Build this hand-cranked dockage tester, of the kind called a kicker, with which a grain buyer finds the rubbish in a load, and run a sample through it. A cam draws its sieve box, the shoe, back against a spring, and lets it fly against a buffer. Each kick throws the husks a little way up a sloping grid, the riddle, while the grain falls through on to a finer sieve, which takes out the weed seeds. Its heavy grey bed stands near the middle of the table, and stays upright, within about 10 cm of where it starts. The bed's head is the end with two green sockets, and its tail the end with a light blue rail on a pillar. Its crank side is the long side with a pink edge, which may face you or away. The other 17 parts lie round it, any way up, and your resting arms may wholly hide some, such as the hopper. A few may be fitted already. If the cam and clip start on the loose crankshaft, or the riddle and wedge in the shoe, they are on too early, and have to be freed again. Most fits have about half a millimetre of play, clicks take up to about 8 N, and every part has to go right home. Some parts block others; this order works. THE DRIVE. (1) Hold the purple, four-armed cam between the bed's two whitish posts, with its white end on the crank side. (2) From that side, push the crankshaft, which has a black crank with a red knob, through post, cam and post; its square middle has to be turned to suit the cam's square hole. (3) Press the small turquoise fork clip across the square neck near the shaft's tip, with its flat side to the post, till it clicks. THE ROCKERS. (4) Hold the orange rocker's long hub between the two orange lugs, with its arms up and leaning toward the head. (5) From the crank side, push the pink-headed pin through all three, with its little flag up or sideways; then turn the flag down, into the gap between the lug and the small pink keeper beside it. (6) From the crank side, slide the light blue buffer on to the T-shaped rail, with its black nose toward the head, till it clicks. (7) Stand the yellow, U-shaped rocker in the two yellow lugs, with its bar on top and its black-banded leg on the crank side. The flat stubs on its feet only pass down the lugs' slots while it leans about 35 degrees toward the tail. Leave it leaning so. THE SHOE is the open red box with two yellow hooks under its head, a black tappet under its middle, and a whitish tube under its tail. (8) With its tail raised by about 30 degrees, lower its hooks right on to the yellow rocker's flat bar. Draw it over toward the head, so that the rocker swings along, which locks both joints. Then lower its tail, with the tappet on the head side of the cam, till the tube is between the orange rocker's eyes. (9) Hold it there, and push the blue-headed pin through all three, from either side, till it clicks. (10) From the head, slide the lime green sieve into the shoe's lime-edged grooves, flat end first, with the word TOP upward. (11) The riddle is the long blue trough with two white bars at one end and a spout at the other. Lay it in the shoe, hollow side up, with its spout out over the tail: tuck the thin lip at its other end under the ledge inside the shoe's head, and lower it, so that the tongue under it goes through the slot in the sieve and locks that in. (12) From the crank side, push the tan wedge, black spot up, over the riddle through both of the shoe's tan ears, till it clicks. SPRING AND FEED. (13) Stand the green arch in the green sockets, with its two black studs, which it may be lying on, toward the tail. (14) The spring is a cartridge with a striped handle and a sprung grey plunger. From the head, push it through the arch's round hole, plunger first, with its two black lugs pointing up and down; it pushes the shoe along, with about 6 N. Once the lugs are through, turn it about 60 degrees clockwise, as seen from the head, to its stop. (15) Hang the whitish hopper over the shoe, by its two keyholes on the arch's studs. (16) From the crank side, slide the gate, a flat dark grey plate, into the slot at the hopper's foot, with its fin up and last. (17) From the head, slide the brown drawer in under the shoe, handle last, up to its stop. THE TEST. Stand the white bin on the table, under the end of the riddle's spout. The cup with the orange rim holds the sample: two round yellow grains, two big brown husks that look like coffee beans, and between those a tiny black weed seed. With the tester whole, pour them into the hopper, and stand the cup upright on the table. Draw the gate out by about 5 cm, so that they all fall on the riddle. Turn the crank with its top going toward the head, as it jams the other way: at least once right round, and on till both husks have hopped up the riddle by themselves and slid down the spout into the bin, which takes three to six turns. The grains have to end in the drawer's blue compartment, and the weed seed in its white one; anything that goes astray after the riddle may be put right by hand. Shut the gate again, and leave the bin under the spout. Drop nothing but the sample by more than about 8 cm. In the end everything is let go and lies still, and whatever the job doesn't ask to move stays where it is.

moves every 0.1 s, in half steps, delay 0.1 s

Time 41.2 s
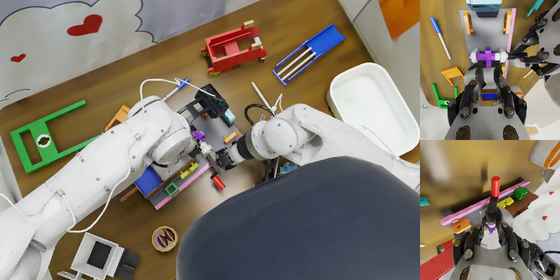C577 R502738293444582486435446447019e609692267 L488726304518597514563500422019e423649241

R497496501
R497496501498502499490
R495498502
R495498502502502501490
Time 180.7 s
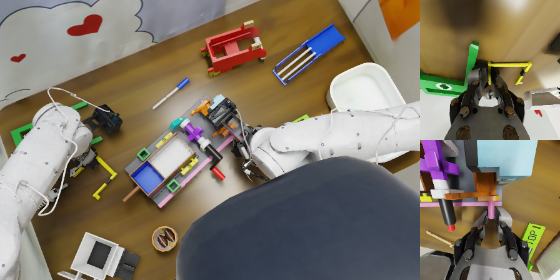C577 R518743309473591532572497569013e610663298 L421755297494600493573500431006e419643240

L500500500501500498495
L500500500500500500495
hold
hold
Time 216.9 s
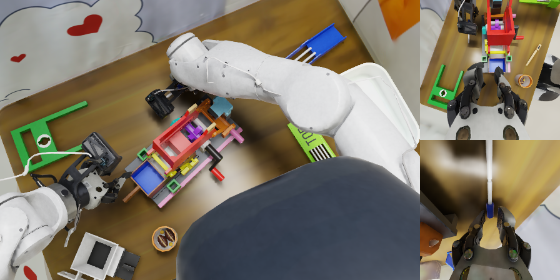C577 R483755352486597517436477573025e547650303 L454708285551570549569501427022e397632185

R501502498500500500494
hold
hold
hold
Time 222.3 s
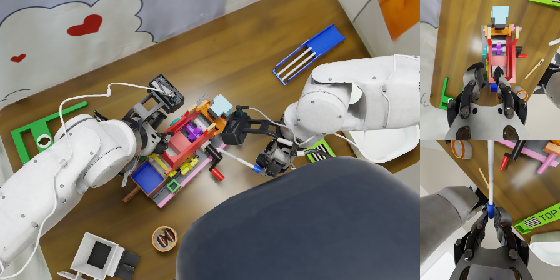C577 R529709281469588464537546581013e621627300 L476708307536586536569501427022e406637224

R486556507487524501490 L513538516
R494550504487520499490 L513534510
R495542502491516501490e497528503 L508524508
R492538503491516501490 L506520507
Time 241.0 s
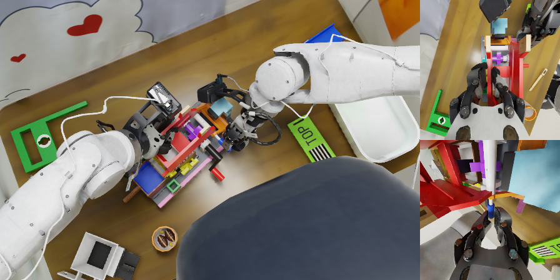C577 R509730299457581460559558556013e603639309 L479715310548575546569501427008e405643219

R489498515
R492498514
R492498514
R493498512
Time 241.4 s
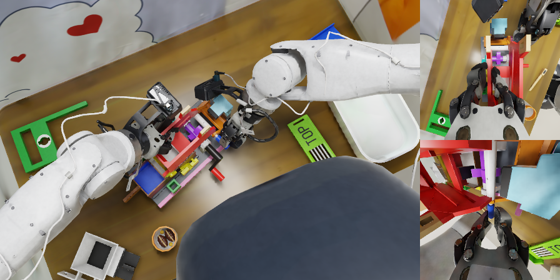C577 R508729301457581460559558556013e601640310 L479715310548575546569501427008e405643219

R496498509
R497498507
R497498507
R497498507
R497498507
R498500506
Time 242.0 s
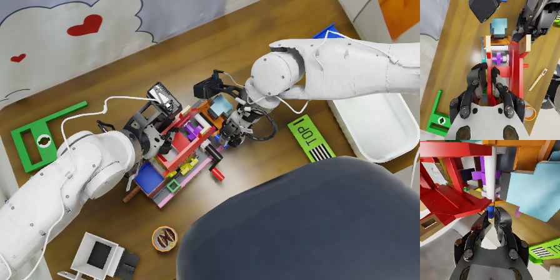C577 R507729301457581461559558556013e601640310 L479715310548575546569501427008e405643219

R498500504
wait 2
R500500504502502501521 L498500499500500500522
R501500503502502501521 L500500500500500500522
R501498498500500500517 L500498500500500500517
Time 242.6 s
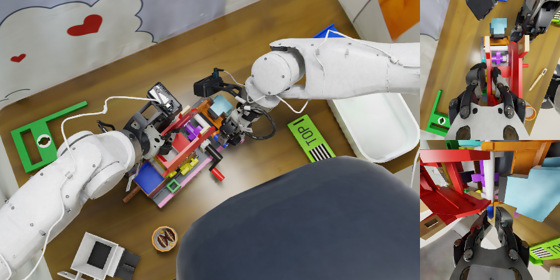C577 R507729303456581462560558555024e601640310 L479715309548575545568501427019e405643219

R501498492
R504486495 L494482498
R507474499 L492470494
R524468504502500496500 L472460490501494498500
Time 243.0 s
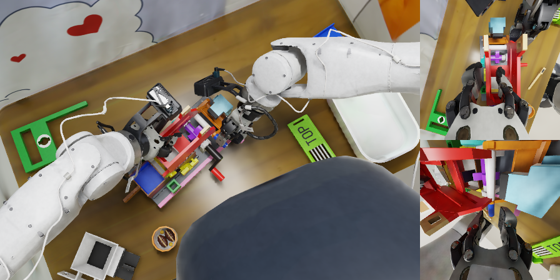C577 R507728303456581462560558555034e602639310 L479713308548576545568500427029e404642218

R540468504501500492500 L457456484499488497500
R555486499501502487500 L439472479498484499500
R565504495501504483500 L433484479499482497500
R567512489501502483500 L434494477497480497500
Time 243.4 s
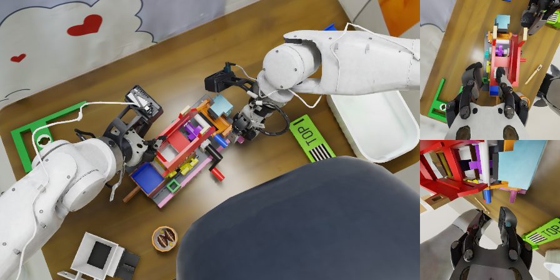C577 R514723303461584463563554555034e607635308 L471708305546576547573499432029e401639211

R565514490501502483500 L436496478497480497500
R569518490501504481500e534506482 L436498476497482497500
R572518489501504481500e536508480 L432498476496480498500e493500443
R541510489498502490500 L458498487496488498500e498504464
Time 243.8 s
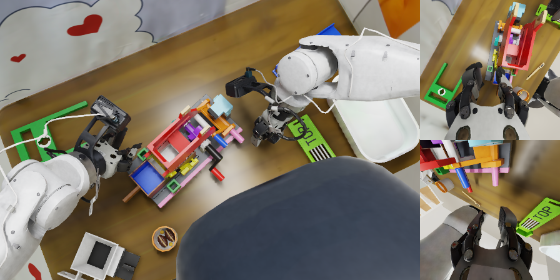C577 R530727302473590465572543554034e614634305 L456707299539576551583495444029e398636199

R541512489500502489500 L459498485497488497500
R560518490501502483500 L441500480497482497500
R573518487500502480500 L426500476496478498500
R542510494500502489500 L458498487498488499500
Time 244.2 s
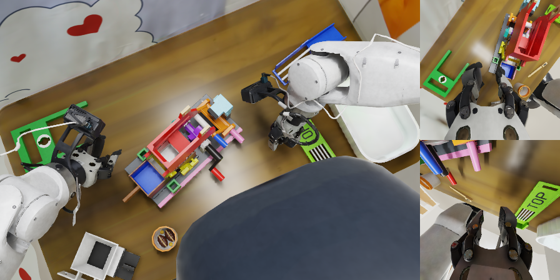C577 R539729300481592465576536553034e618634303 L447708295536577553587492452029e398635191

R542510492500502489496 L460498488499488497500
R560516490501502483500 L445498481497482497500
R573520487500504480500 L428500476496480498500
R543510490500502489500 L455498488498488499500
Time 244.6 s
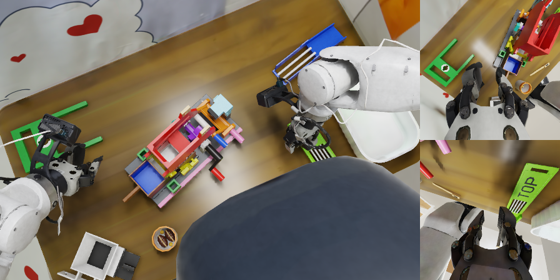C577 R552732299492594466581526552031e622634300 L435708291531578555593489464029e398633184

R543510490500502489500 L468498493498490499500
R558514490501502483500 L469498491499490497500
R573520487500504480500e526510478 L460500488498488499500
R541512491500502489500e518510484 L473500493500492500500
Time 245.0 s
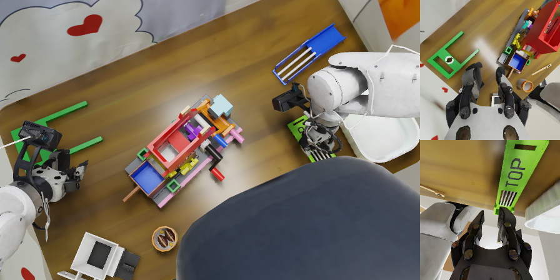C577 R563735298501595467584516551031e625634297 L428708288528578556595487471029e398632180

R537510489499502491500 L489498500
R545512491501502487500 L495498502
R550512488499504487500 L495498502
R539510490499502491500 L495498502
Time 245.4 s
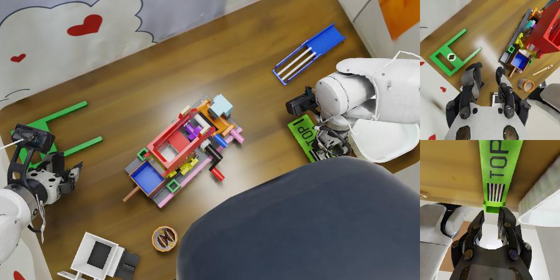C577 R572738296509594468586509550031e628635295 L426708287527578556595487473029e398631179

R528508494500500494500 L497498501
R523506492500500494500
R520504493500502494500
R518504494
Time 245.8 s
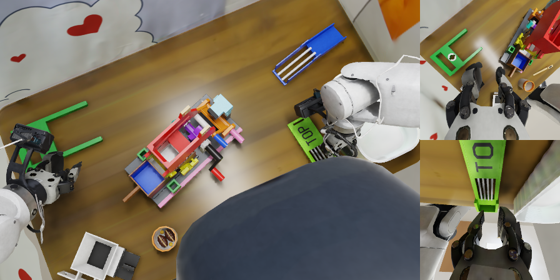C577 R578739296513594468587504549031e629635293 L426708287526578556595487473029e398631178

R515504495500500496500
R516504494
R515504495500500496500
R515504495
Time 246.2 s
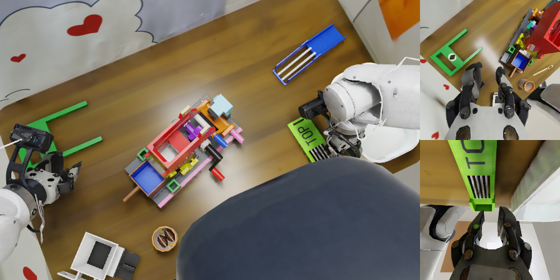C577 R581740295516594468587502549031e630635293 L426708287526578556595487473029e398631178

R510502498
R505500498
hold
hold
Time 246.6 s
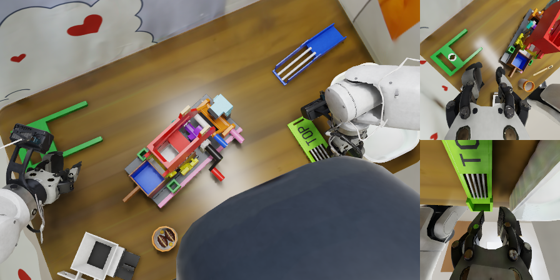C577 R582740295517593468587501549031e631635292 L426708287526578556595487473029e398631178

R502502496
hold
hold
hold
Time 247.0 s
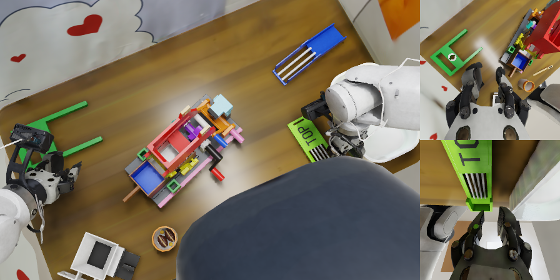C577 R583740295517593468587501549031e631635292 L426708287526578556595487473029e398631178

hold
hold
hold
hold
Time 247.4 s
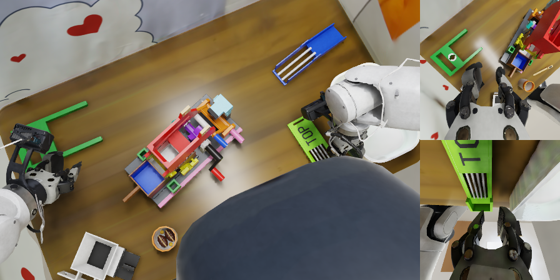C577 R583740295517593468587501549031e631635292 L426708287526578556595487473029e398631178

hold
hold
hold
hold
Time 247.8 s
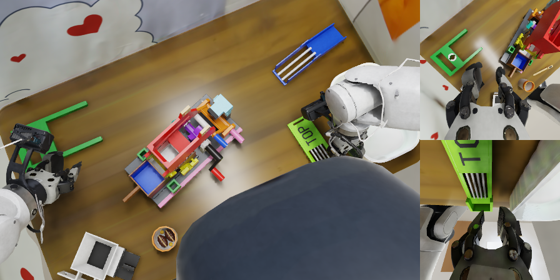C577 R583740295517593468587501549031e631635292 L426708287526578556595487473029e398631178

hold
hold
hold
hold
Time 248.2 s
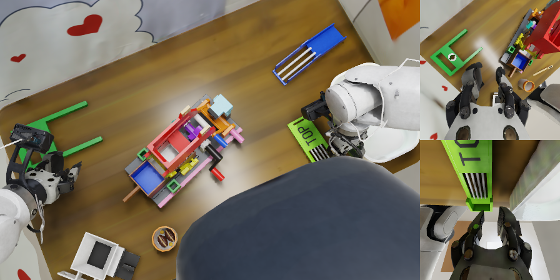C577 R583740295517593468587501549031e631635292 L426708287526578556595487473029e398631178

hold
hold
hold
hold
hold
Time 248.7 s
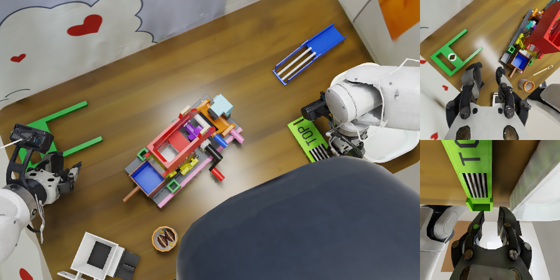C577 R583740295517593468587501549031e631635292 L426708287526578556595487473029e398631178

hold
hold
hold
hold
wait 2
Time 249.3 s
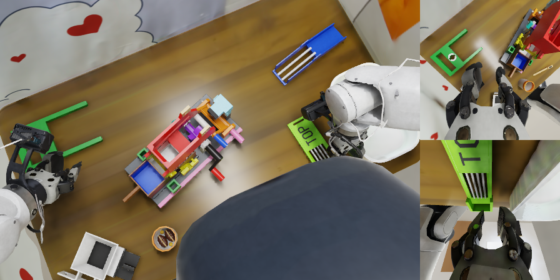C577 R583740295517593468587501549031e631635292 L426708287526578556595487473029e398631178

hold
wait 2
R503514497499500497500
R505524493
R506526492
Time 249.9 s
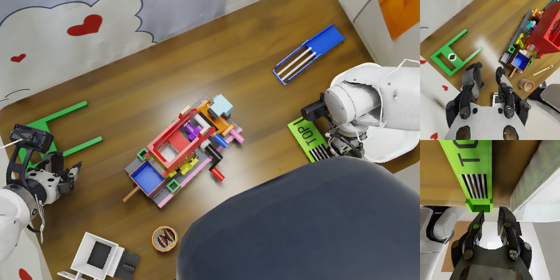C577 R583741295517593468587500549031e630635292 L426708287526578556595487473029e398631178

R502516494
R502512494
R502514496
R504514495
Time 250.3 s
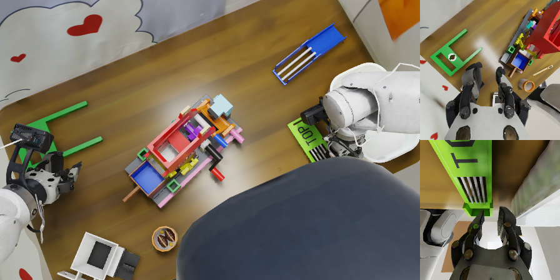C577 R584745293518593468587500549031e629637294 L426708287526578556595487473029e398631178

R504514495
R502514496
R502514496
R501508498
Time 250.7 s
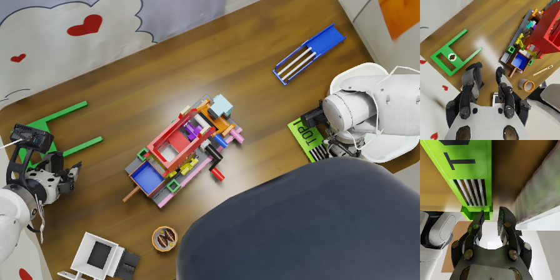C577 R584748292518593468587500549031e628638294 L426708287526578556595487473029e398631178

hold
hold
R500500500500500500470
R500500500500500500470
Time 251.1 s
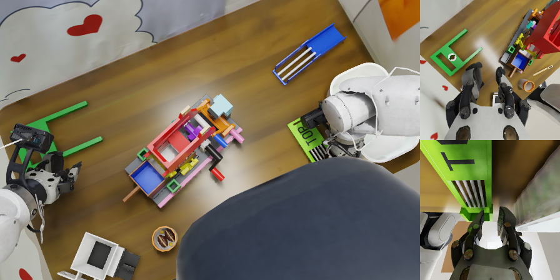C577 R584749292518593468587500549024e628638294 L426708287526578556595487473029e398631178

R500500500500500500484
R500500500500500500494
R500500500500500500494
R500500500500500500494
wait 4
R496484500
R493468501
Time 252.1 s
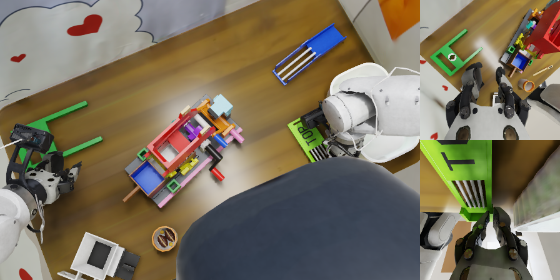C577 R584748292518593468587500549007e628638294 L426708287526578556595487473029e398631178

R468466508500506500494
R447470513502510501494
R433482515502508501494
R427494515500508500494
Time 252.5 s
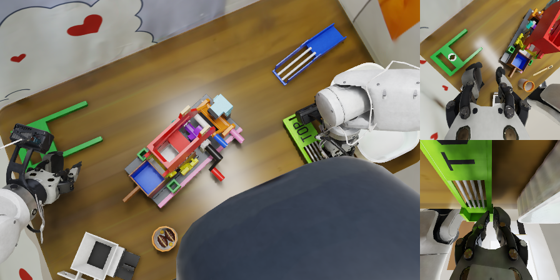C577 R577743293517593466590499544007e626637296 L426708287526578556595487473029e398631178

R434502514500508500494
R436504513499508502494
R442506510499510502494
R448504511500508500494
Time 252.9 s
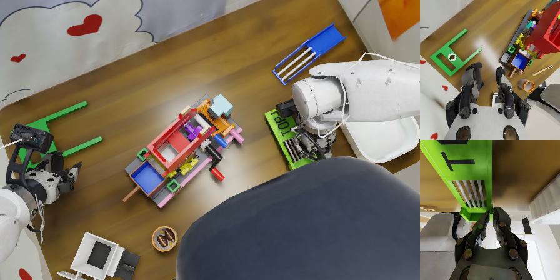C577 R564743295514593465593500538007e617639303 L426708287526578556595487473029e398631178

R463504506
R470508505502504501494
R476512505
R479510504500502500494
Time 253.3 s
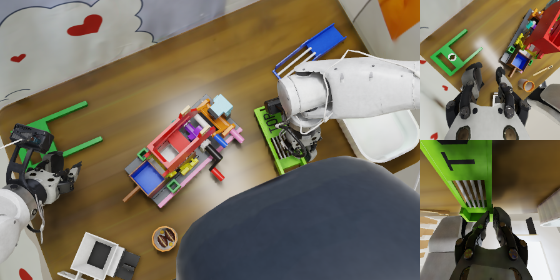C577 R557744296513593465594500534007e612641305 L426708287526578556595487473029e398631178

R481508503
R484508502500502500494
R490510502
R495512502
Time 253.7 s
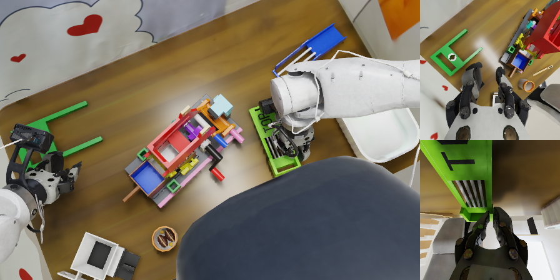C577 R553746297513593464594500533007e608643307 L426708287526578556595487473029e398631178

R497514501
R496510500e489494506
R497504501e491490507
hold
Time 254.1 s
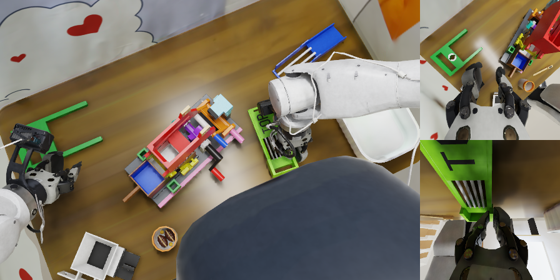C577 R552749297512593464595500532007e606644307 L426708287526578556595487473029e398631178

hold
hold
hold
R499498502500502500514 L517494501495492496500
R500500500500502500514 L534486501490486494500
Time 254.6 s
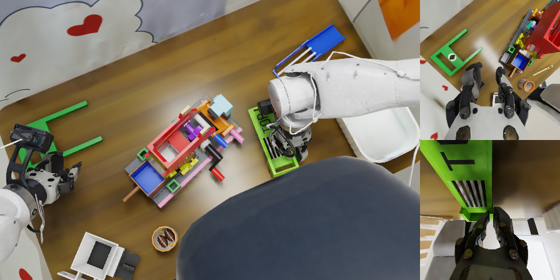C577 R552749297513593464594500533007e606643308 L426708287526578556595487473029e398631178

R500498500500500500511 L558476502487482490500
L568472504484476487500
R499484502 L572470504484474487500
R498470504 L572468504484474487500
